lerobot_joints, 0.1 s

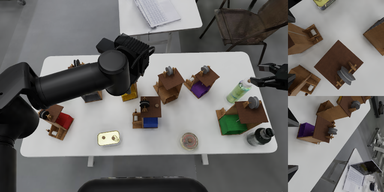R joints -25 -62 19 -74 -33 19 60, 535 -444 251, 52 61 -60, 76 -65 0, 67. L joints -82 21 -90 -90 170 -37 89, 500 37 252, 2 3 -100, 85 -52 0, 85. Camera 147 -11 875, 43 2 -90, 0 -100 -2
{"right_j1.pos": -25.5, "right_j2.pos": -62.4, "right_j3.pos": 18.8, "right_j4.pos": -73.8, "right_j5.pos": -33.3, "right_j6.pos": 19.1, "right_j7.pos": 59.6, "right_grip.pos": 63, "left_j1.pos": -81.9, "left_j2.pos": 21.2, "left_j3.pos": -89.6, "left_j4.pos": -90.0, "left_j5.pos": 170.4, "left_j6.pos": -37.3, "left_j7.pos": 88.6, "left_grip.pos": 80}

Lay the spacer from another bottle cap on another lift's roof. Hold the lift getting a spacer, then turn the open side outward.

{"right_j1.pos": -27.3, "right_j2.pos": -59.6, "right_j3.pos": 20.3, "right_j4.pos": -68.2, "right_j5.pos": -31.1, "right_j6.pos": 15.7, "right_j7.pos": 61.2, "right_grip.pos": 64, "left_j1.pos": -83.0, "left_j2.pos": 22.0, "left_j3.pos": -90.3, "left_j4.pos": -84.1, "left_j5.pos": 170.3, "left_j6.pos": -22.8, "left_j7.pos": 87.3, "left_grip.pos": 79}
